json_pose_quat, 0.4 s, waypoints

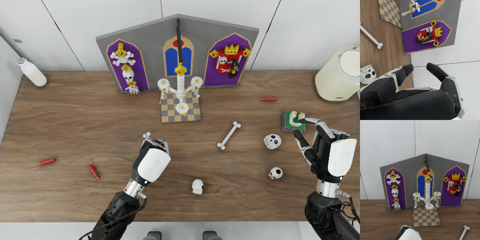R 396 -321 248, 83 41 -37, 45 -11 89, 23, tips -8 133 177, -5 177 172, -12 129 110, -34 125 105, -51 127 109. L 409 96 84, 74 25 -62, 46 -86 20, 8, tips 50 142 167, 46 171 161, 41 131 105, 62 128 97, 78 128 96. Camera 149 0 849, 41 0 -91, -1 -100 0
{"right": {"position": [0.396, -0.321, 0.248], "rotation": [0.220, 0.537, 0.629, 0.517], "gripper": 0.023, "thumb": [-0.008, 0.133, 0.177], "index": [-0.005, 0.177, 0.172], "middle": [-0.012, 0.129, 0.110], "ring": [-0.034, 0.125, 0.105], "little": [-0.051, 0.127, 0.109]}, "left": {"position": [0.409, 0.096, 0.084], "rotation": [0.013, -0.862, -0.260, -0.434], "gripper": 0.008, "thumb": [0.050, 0.142, 0.167], "index": [0.046, 0.171, 0.161], "middle": [0.041, 0.131, 0.105], "ring": [0.062, 0.128, 0.097], "little": [0.078, 0.128, 0.096]}}

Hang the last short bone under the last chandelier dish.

{"right": {"gripper": 0.030, "thumb": [-0.008, 0.134, 0.177], "index": [-0.005, 0.176, 0.172]}, "left": {"position": [0.418, 0.023, 0.113], "rotation": [0.040, -0.841, -0.045, -0.538], "gripper": 0.000}}
